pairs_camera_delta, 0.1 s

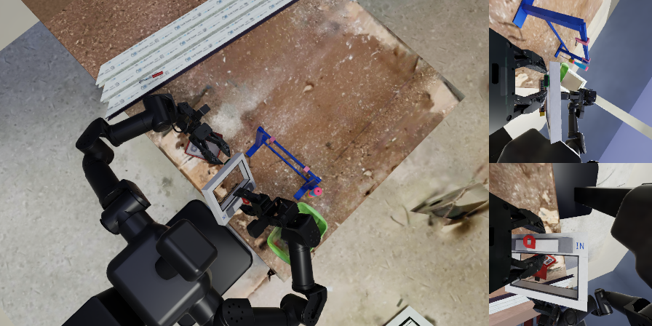R -30 144 1271, -69 -11 71, -34 -82 -46, 54. L -76 -11 1262, 69 72 8, -53 57 -63, 47. Camera 1492, 0 -18 -98

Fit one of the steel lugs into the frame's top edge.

R: position x=+0 y=+0 z=+0 rotation rx=+0.0 ry=-0.1 rz=+0.0 grip=-42 | L: position x=-19 y=-21 z=+1 rotation rx=+0.5 ry=-0.5 rz=+0.0 grip=+1
